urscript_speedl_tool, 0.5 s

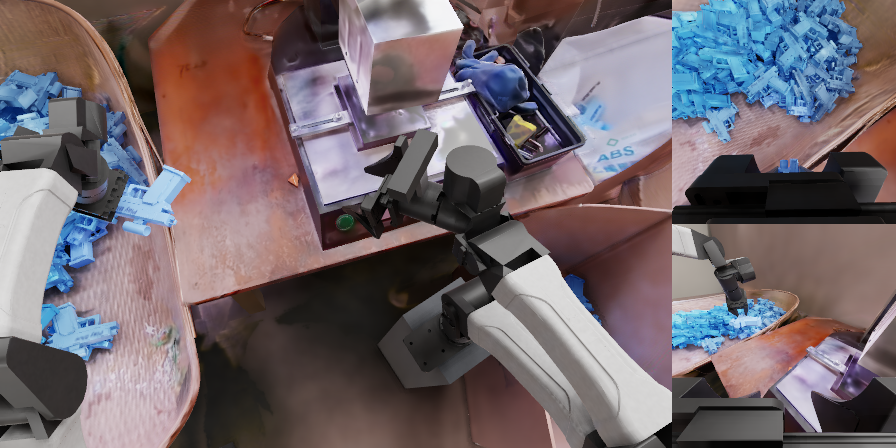R 42 555 305, -83 26 49, 48 -10 87, 74. L -392 619 310, -52 82 23, 21 -13 97, 29. Camera 1186, 0 91 40, 100 -1 0

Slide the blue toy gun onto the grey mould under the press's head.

speedl(in_tool([0.047, -0.064, 0.015, 0.27, 0.11, -0.13]), a=5) # right
rq_move(0) # right
speedl(in_tool([-0.137, 0.151, -0.132, -0.69, 0.02, 0.96]), a=5) # left
rq_move(255) # left
